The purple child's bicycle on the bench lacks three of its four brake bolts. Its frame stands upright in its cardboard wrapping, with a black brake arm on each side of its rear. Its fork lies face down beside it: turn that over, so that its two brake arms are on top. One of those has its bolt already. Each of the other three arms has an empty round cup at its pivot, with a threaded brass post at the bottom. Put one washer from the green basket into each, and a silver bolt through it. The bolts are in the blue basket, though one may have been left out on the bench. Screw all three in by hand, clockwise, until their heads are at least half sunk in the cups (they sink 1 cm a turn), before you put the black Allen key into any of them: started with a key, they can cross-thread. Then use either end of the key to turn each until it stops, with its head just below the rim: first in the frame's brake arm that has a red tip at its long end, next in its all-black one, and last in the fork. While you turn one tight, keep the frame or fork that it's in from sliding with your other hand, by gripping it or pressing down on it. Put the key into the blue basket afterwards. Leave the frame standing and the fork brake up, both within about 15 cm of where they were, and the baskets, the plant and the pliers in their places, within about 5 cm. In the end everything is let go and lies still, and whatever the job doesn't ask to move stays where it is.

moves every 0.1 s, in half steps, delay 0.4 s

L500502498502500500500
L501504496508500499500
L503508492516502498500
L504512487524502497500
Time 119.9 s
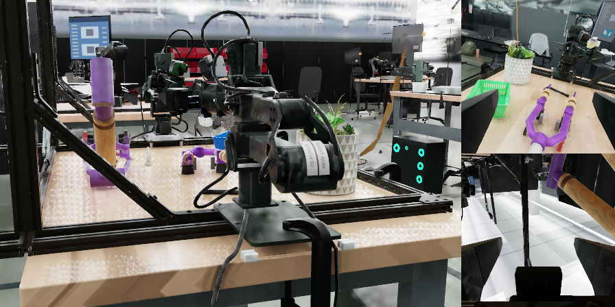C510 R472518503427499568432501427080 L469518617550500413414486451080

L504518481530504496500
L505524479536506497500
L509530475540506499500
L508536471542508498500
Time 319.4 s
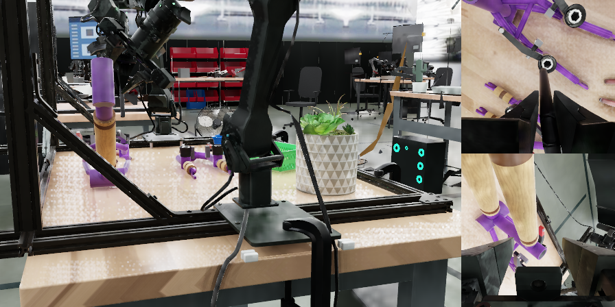C510 R438513508434573519429431516053 L427517570508595469430528566011

L498496498497482508490
L496496499
L500496500
L498496500
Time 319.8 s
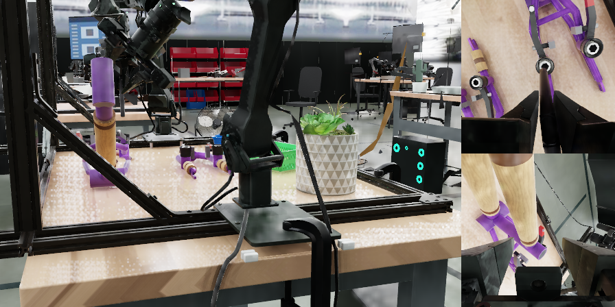C510 R438513508434573519429432516053 L429517570508595469400509503011

hold
L498496500
hold
hold
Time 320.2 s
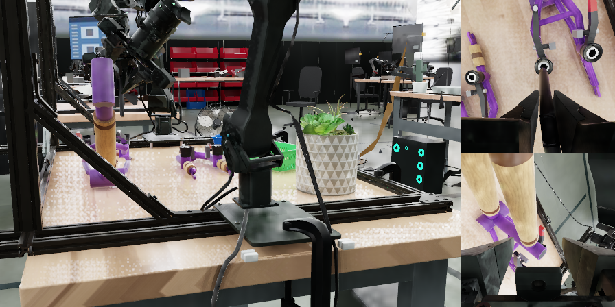C510 R438513508434573519429432516053 L428517570507595469401510506011

hold
hold
L517506494502488502490
L564522481512460511490
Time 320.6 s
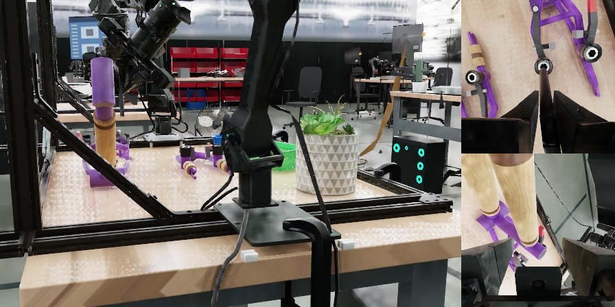C510 R438513508434573519429432516053 L428516570507595468401510506011

L620544474523428521490
L660560478528404526490
L671564493528396528490
L652558507524408525490
L599538513514438516490
L539516507507474507490
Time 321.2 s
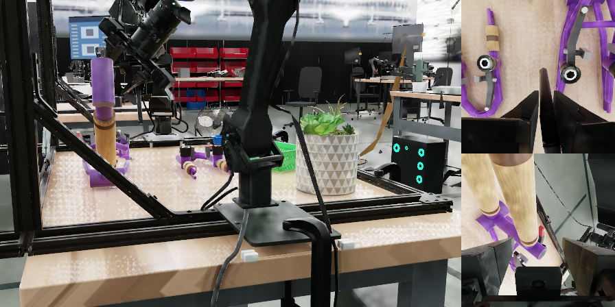C510 R438513508434573519429431516053 L449524566507598484407501464011

L504504499
hold
hold
hold
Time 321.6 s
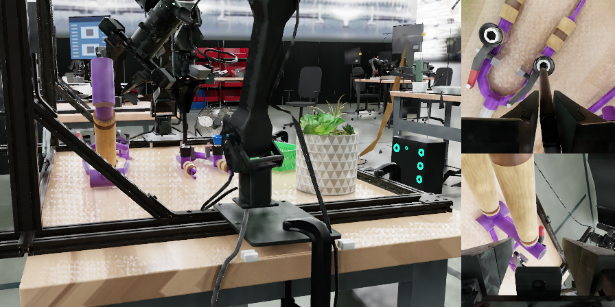C510 R438513508434573519429431516053 L471532568500600497432498426011

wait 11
R501502504502500500500
R505510520508498499500
R511524539518498498500
R522536558526498496500
R532546572531498494500
R546556583537496491500
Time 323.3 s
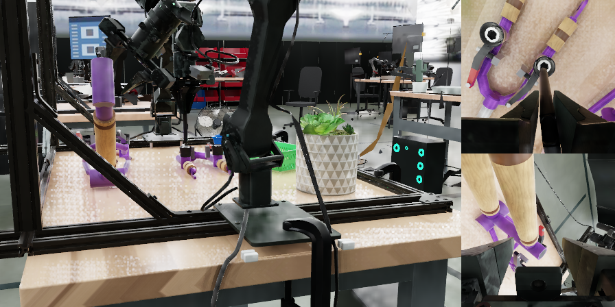C510 R438514509434573519429431515053 L471533568500600498433499426011

R557562589544496486500
R570564587546498484500
R584566581547498477500
R597566574547498473500
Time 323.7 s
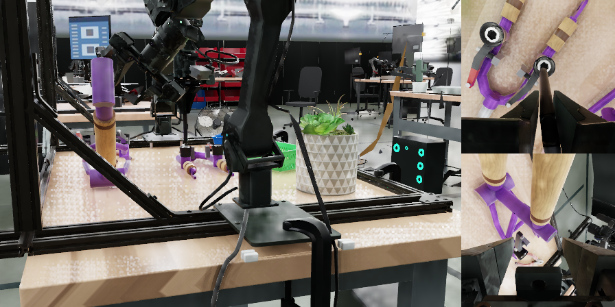C510 R444523523436569532426432499053 L471533568500600498433499426011

R603564561546500469500
R607560548546500467500
R606554534542502466500
R602546522538502465500
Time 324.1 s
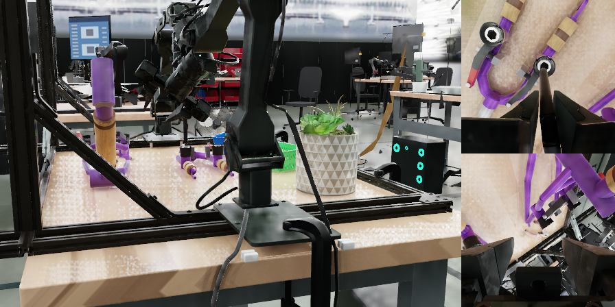C510 R458534537443565550419444479053 L471533568500600498433499426011

R592540510532502465500
R581534501524504468500
R566524497521504473500
R548516493513502480500
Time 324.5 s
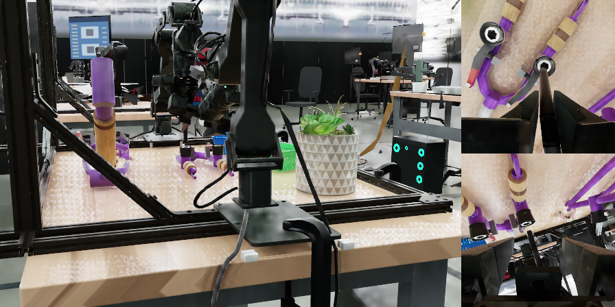C510 R479545546456558569410472466053 L471533568500600498433499426011

R528510496509502489500
R510504499
hold
hold
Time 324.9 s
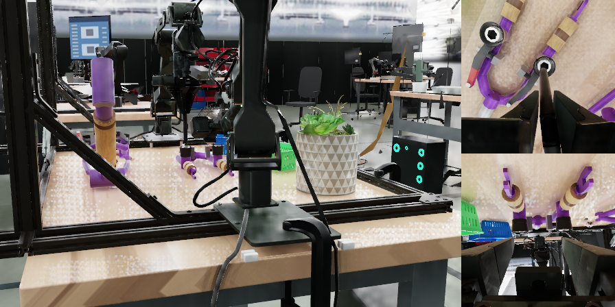C510 R494550547468553578407496465053 L471533568500600498433499426011

hold
hold
R501506506
R499520524
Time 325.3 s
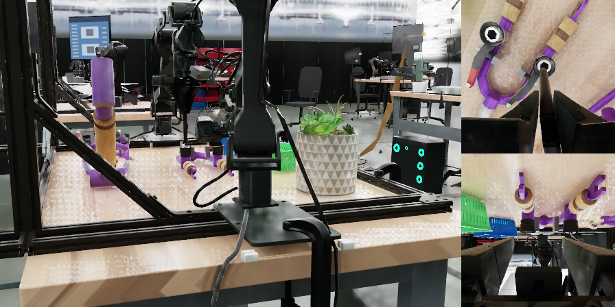C510 R496551546470552580406500465053 L471533568500600498433499426011

R500538546
R500554559
R502562556
R502562544
R502544528
R500518512
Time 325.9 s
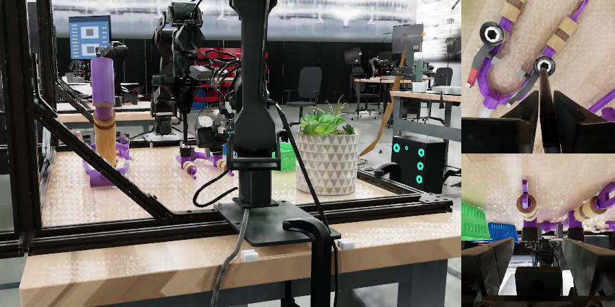C510 R496556552470553579406500465053 L471533568500600498433499426011

R501502504
hold
hold
hold
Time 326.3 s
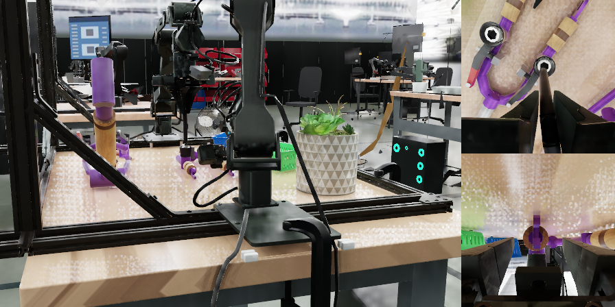C510 R496567559470553580406500465053 L471533568500600498433499426011

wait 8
R498502502
R499506504
R497504506
R497504506
R497504508
R497504506
R497502506
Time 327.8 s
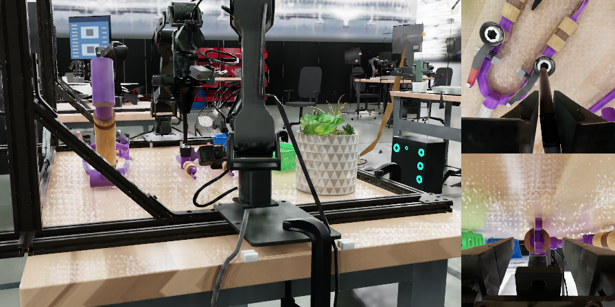C510 R496567560470553580406500465053 L471533568500600498433499426011

R500502502500500500460
R500500502502500500460
R502500500500500500460
R500502498500500500476
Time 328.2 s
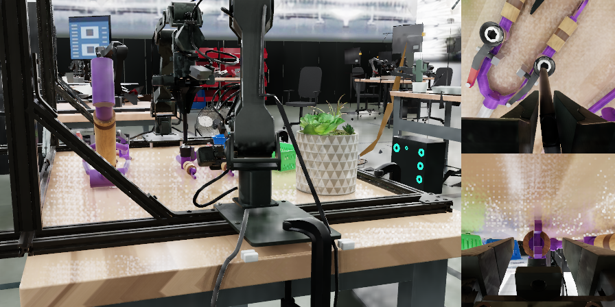C510 R496568561470553580406500465053 L471533568500600498433499426011

R500500500500500500476
R500502500500500500476
hold
hold
